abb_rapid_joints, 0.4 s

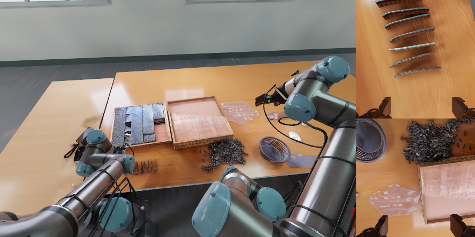R joints 46 -126 111 -94 -70 -41, 375 -365 412, 46 4 -89, 0 100 4, 87. L joints 83 -108 149 -132 -90 -85, 278 412 51, 0 0 -100, -98 21 0, 88. Camera -118 69 925, 64 -3 -76, -6 -100 -1
T_ROB_R: MoveAbsJ [45.6,-125.8,111.3,-94.0,-69.7,-40.8], vmax, fine, tool0;
T_ROB_R: g_MoveTo 87.4;
T_ROB_L: MoveAbsJ [83.1,-107.6,149.5,-132.1,-89.9,-84.6], vmax, fine, tool0;
T_ROB_L: g_MoveTo 87.6;

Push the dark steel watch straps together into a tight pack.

T_ROB_L: MoveAbsJ [82.5,-106.2,150.6,-134.3,-89.9,-84.9], vmax, fine, tool0;
T_ROB_L: g_MoveTo 54.2;
